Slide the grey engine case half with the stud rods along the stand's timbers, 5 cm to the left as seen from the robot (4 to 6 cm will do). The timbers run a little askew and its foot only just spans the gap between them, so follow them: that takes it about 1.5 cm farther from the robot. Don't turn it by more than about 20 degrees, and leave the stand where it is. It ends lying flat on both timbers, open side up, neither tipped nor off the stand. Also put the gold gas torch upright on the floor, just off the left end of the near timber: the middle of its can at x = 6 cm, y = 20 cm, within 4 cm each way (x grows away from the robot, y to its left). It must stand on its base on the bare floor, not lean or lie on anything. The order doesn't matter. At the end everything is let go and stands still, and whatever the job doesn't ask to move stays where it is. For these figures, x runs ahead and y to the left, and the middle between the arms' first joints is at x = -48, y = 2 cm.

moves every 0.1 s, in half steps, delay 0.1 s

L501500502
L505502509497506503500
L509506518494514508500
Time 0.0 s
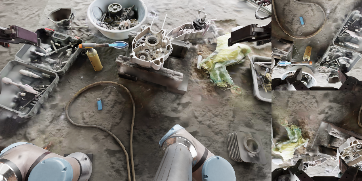C565 R589577330498587549400499497088 L420577328500586550400500499087

L516512533492524513500
L522516545488534519500
L528524560485544522500
L534530573481552526500
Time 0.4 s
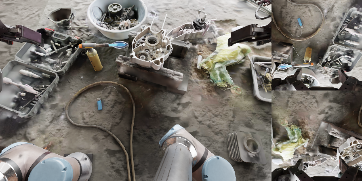C565 R589577330498587549400499497088 L422579332500588547401494510087

L538540584478560529500
L542548593475568530500
L544558601473574531500
L546568607472580529500
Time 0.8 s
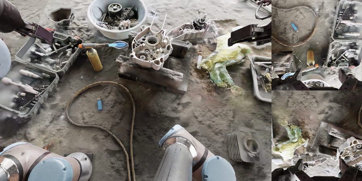C565 R589577330498587549400499497088 L427583342500592539408485536087

L548578610470584528500
L548588612469586526500
L548596612468588524500
L548604610469588521500
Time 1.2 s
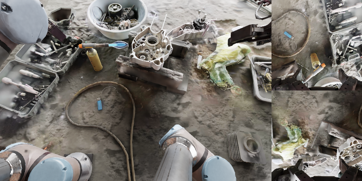C565 R589577330498587549400499497088 L433593355500596526428482567087

L544610607471588519500
L542612600471586514500
L539614592472582512500
L534612585474576509500
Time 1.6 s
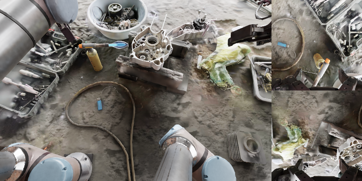C565 R589577330498587549400499497088 L438606367500599514458487590087

L531606576477570506500
L525598565478562504500
L521586554482552502500
L517570543485542501500
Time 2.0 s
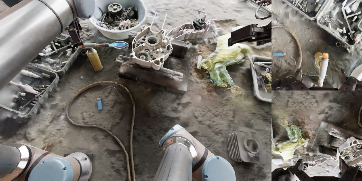C565 R589577330498587549400499497088 L442618376500600504485496599087

L511552532489530500500
L507534521494518500500
L504520511496510499500
L502510506
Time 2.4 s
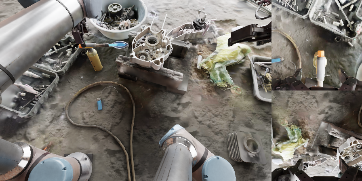C565 R589577330498587549400499497088 L443624380500600500497500600087

L501504504
hold
hold
hold
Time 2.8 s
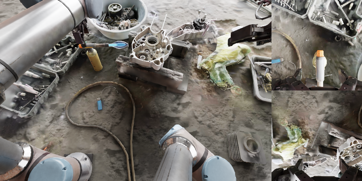C565 R589577330498587549400499497088 L443625380500600499498501600087

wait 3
L498510501500500500469
L498518501500500500469
L498526501500500500469
L498530501
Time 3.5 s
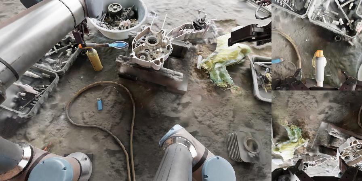C565 R589577330498587549400499497088 L443626380500600499498501600075

L500532500500500500481
L500530500500500500495
L500528500
L501526502
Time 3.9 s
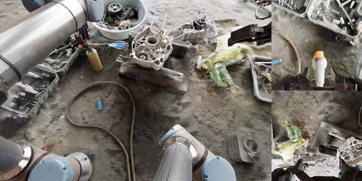C565 R589577330498587549400499497088 L443629380500600499498501600056

L499524503
L498522501
L498520501
L500518500
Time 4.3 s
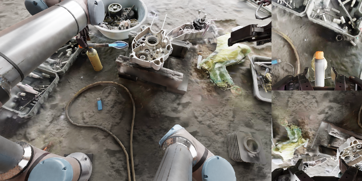C565 R589577330498587549400499497088 L443632381500600499498501600056

L500516500
L500516500
L500512500
L500510500
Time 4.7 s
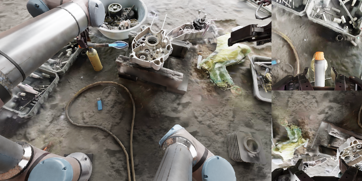C565 R589577330498587549400499497088 L443634381500600499498501600056

L500510500
L500510500
L500510500
L500510500
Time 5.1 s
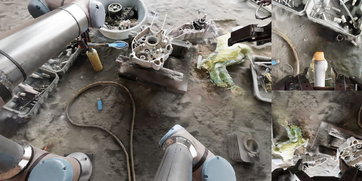C565 R589577330498587549400499497088 L443635381500600499498501600056

L500510500
L500510500
L500510500
L500510500
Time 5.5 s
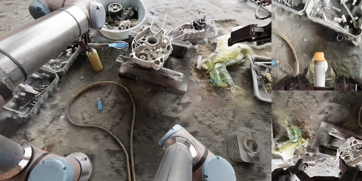C565 R589577330498587549400499497088 L443636381500600499498501600056

L500510500
L500510500
L499510498
L499508498
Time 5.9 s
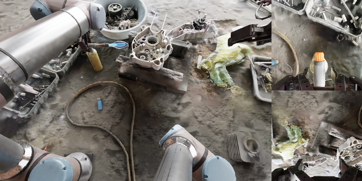C565 R589577330498587549400499497088 L443637381500600499498501600056

L499506498
hold
hold
hold
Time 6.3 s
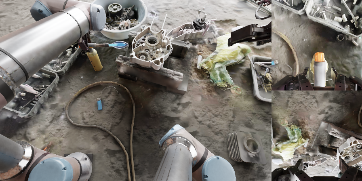C565 R589577330498587549400499497088 L443638381500600499498501600056

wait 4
L501498502501500502460
L501498502501500502460
L501498502501500502460
hold
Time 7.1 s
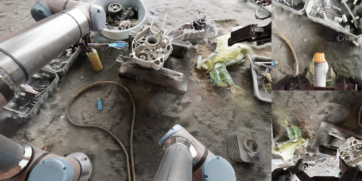C565 R589577330498587549400499497088 L443638381500600500498500600044

L500498500500500500460
L500498500500500500470
L500500500500500500475
L500500500500500500475
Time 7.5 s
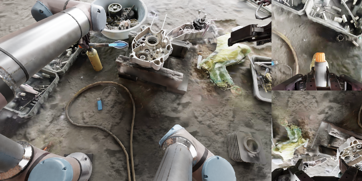C565 R589577330498587549400499497088 L443638381499600500498500600025

L500500500500500500475
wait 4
L500476500
L500452500
L500432500
L500416500
L500432500
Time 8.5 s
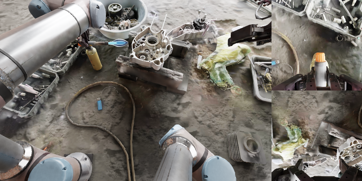C565 R589577330498587549400499497088 L443632381499600499498501600025

L499452498
L499472498
L499484498
L500492500
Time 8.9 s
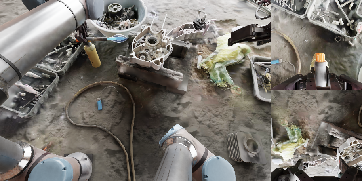C565 R589577330498587549400499497088 L443627381499600499498501600025

L500494500
hold
hold
hold
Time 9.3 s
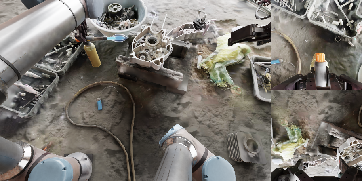C565 R589577330498587549400499497088 L443626381499600500498500600025

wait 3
L503502497500508500490
L507504495500516500490
L513506489500530500490
L518508485500544500490
L523510481500554500490
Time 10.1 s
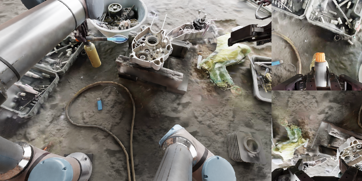C565 R589577330498587549400499497088 L444626380499600500506500600025

L526510478500560500490
L526510478499564498490
L528510477499566498490
L528510477499568498490
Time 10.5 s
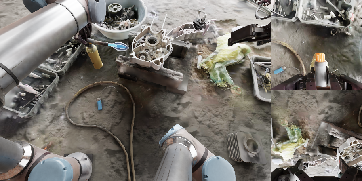C565 R589577330498587549400499497088 L447627377500600500531500595025

L528510477500568500490
L528510477500568500490
L528510477502568499490
L528510477502568499490
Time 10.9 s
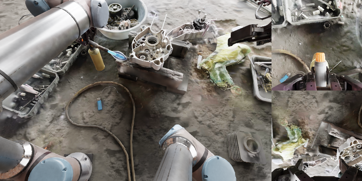C565 R589577330498587549400499497088 L450628375500600500556500583025

L528510477500568500490
L528510477500568500490
L528510477500566500490
L528510477500566500490
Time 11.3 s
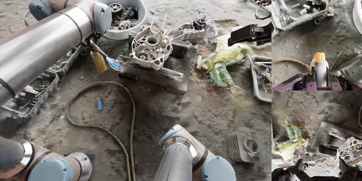C565 R589577330498587549400499497088 L453629372500600500577500564025

L528510477500566500490
L528512477500568500490
L526512478500568500490
L521512482500562500490
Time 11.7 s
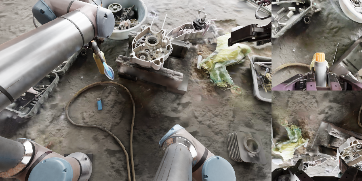C565 R589577330498587549400499497088 L456631370500600500591500541025

L518512485500556500490
L515518488500540500490
L515526488500526500490
L512532492500514500490
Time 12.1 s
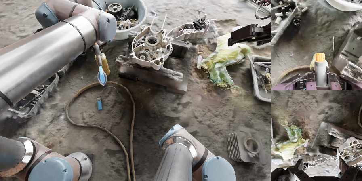C565 R589577330498587549400499497088 L458632368500600500598500520025

L508536493500508500490
L505532496
L503530497
L502524499
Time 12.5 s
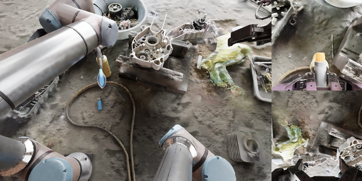C565 R589577330498587549400499497088 L459635367500600500598500517025

L502516499
L500510500
L500508500
L500506500500500500521
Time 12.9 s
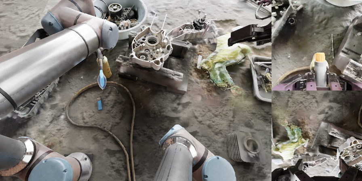C565 R589577330498587549400499497088 L459637367500600500599500517025

L500506500500500500521
L500504500500500500521
L500504500500500500521
L499502498500500500516
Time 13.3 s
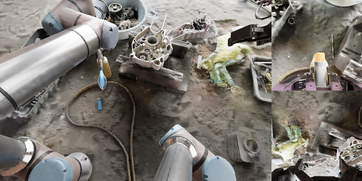C565 R589577330498587549400499497088 L460637367500600501599500517044

hold
hold
hold
hold
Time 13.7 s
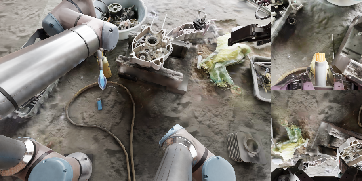C565 R589577330498587549400499497088 L459637367500600501599500517046

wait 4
L500480500
L500462500
L500426500
L501394502
L501390502
L500396500
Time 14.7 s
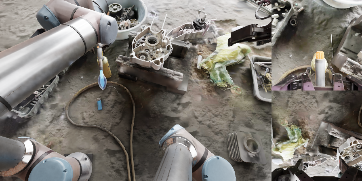C565 R589577330498587549400499497088 L459628367500600501599500517046

L500426500
L500452500
L500474500
L500488500
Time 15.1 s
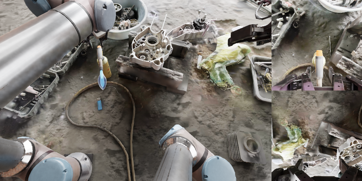C565 R589577330498587549400499497088 L459620367500600501599500517046

L500494500
hold
hold
hold
